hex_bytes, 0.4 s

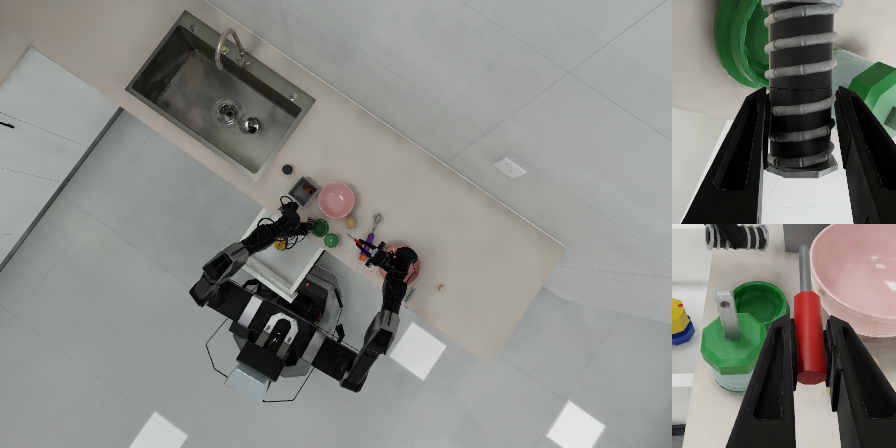R 87 1290 9, -78 26 57, 59 0 81, 11. L -112 1395 73, 59 80 11, 81 -59 -4, 25. Camera 1478, 0 100 6, 100 0 0

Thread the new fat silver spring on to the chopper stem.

800800800800800800FFF71C9B87406EF60B2DCFFF
